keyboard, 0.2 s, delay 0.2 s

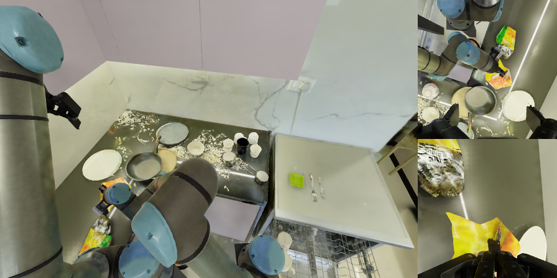R -507 841 404, -58 74 33, -64 -67 37, 1. L -407 336 362, -4 99 12, -99 -3 -10, 87. Camera 935, -1 74 68, 100 2 0

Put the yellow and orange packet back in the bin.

R> d1 r2 x1
